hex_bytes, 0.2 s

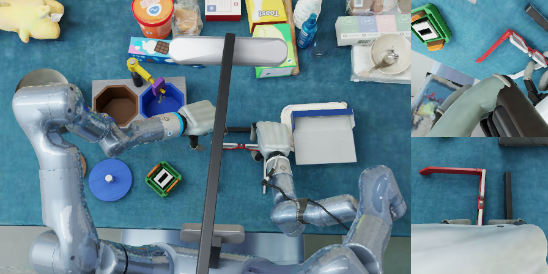R 130 1329 392, -50 87 -1, -3 -1 100, 27, tips -14 102 116, -28 127 135, -31 81 85, -49 78 81, -63 79 64. L 5 1220 362, 19 81 -55, 85 14 51, 20, tips 15 100 115, 35 121 134, 29 80 71, 47 78 67, 63 84 55. Camera 1356, 0 95 30, 100 0 0

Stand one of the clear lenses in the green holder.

8078037FB8107FF810FFF82882D78480C7827D180080080080080080080080080077480B7A17FB5B0660B9E800800800800800800800800800800800800800800800
